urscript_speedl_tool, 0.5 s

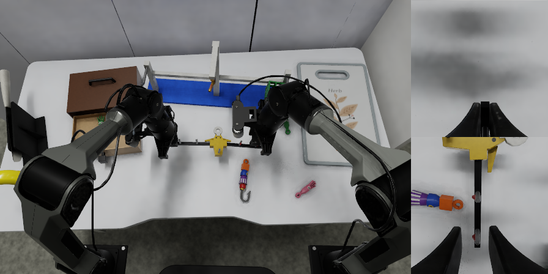R 99 722 308, -25 97 -1, 2 2 100, 23. L -125 755 314, 15 99 0, 2 0 100, 7. Camera 844, -4 92 40, 100 4 0

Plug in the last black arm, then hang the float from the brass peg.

speedl(in_tool([-0.058, -0.030, -0.047, -0.23, 0.16, 0.42]), a=5) # right
rq_move(103) # right
speedl(in_tool([0.017, -0.007, -0.025, -0.38, -0.04, 0.11]), a=5) # left
rq_move(255) # left
